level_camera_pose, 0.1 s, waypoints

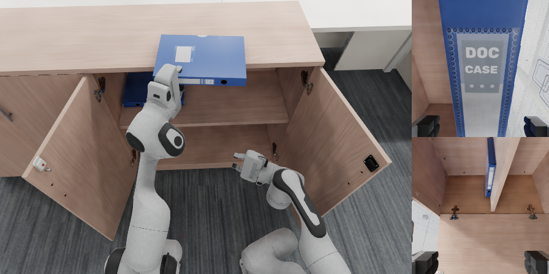R 127 987 528, -93 0 38, 0 100 0, 78. L -89 634 653, 41 0 91, 0 -100 0, 78. Camera 1542, 0 83 55, 100 0 0
R532747382407500538500600500078 L478659413541500591500400500078

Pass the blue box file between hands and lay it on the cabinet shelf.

L479658416541501591500400501076
